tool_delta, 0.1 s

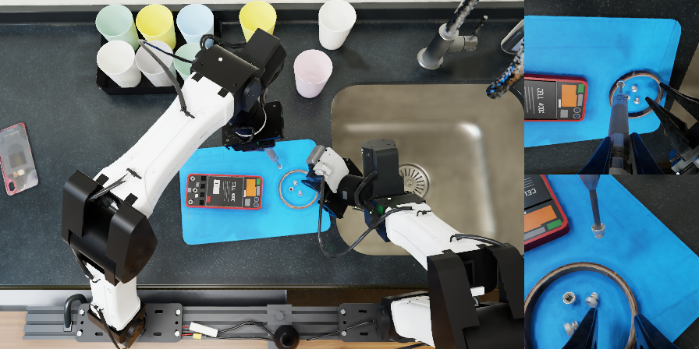R 88 854 219, -66 66 35, 48 3 88, 25. L -3 744 259, 27 96 -10, 96 -26 7, 14. Camera 887, -1 96 26, 100 1 0

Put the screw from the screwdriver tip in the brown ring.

R509499497501505497501 L490527508495495513486
